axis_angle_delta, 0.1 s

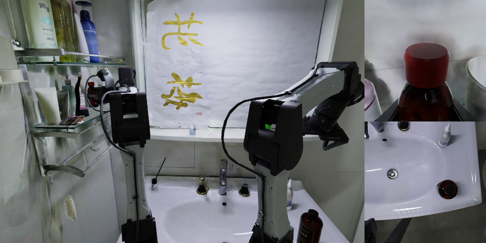R 194 -326 418, 46 -1 -89, -6 -100 -1, 98. L 402 460 544, 19 98 -6, 98 -19 -1, 38. Camera -402 19 665, 96 7 -28, 7 -100 -1

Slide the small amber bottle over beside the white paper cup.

right position: 0.0 0.0 0.0; rotation: -0.78 0.28 0.57 0.1
left position: 0.9 2.8 -0.5; rotation: 0.29 -0.17 -0.94 1.7; gripper: 0.0
